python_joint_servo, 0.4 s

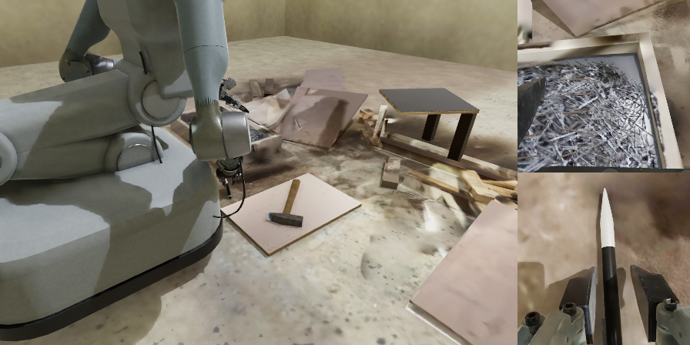R joints -73 64 -22 90 -4 -29 -12, 202 36 19, 23 49 -84, 90 -44 0, 26. L joints 92 -70 -26 -115 -17 29 -5, 415 226 226, 79 -9 -61, -14 -99 -3, 101. Camera -360 -881 685, 53 69 -50, 79 -61 0
right.servo_j([-1.266, 1.112, -0.386, 1.575, -0.069, -0.499, -0.216])
right.gripper.move(0.026)
left.servo_j([1.613, -1.215, -0.460, -2.001, -0.289, 0.506, -0.087])
left.gripper.move(0.101)

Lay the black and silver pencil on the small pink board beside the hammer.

right.servo_j([-1.270, 1.109, -0.387, 1.555, -0.071, -0.476, -0.213])
